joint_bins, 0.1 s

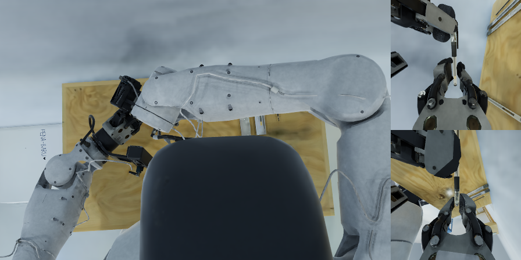R joints 8 -88 -20 -90 2 29 73, 340 44 180, 9 -4 -100, 86 -50 10, 11. L joints 94 -65 -70 -84 139 17 43, 372 108 149, 61 -79 5, -25 -26 -93, 9. Camera 132 13 1259, 15 -1 -99, -7 -100 0

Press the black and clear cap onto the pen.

127 126 128 132 128 126 128 0 128 128 128 128 128 128 128 0
